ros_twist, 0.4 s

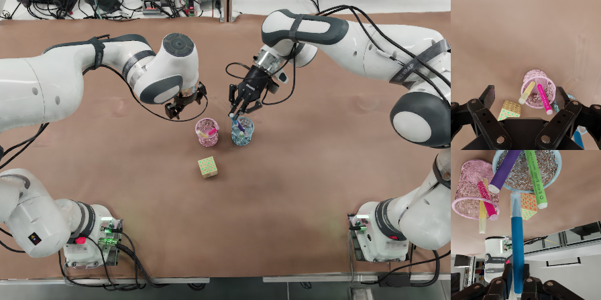R 332 -1 226, -68 55 -49, -63 -77 0, 14. L 362 157 211, 7 6 -100, 65 -76 -1, 85. Camera -95 25 1038, 35 0 -94, -1 -100 -1

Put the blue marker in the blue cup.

right_twist: {linear: {x: -0.011, y: -0.090, z: -0.036}, angular: {x: 0.19, y: 0.22, z: 0.01}}
right_gripper: {position: 0.000}
left_twist: {linear: {x: 0.000, y: -0.001, z: -0.001}, angular: {x: 0.00, y: 0.00, z: 0.00}}
left_gripper: {position: 0.085}
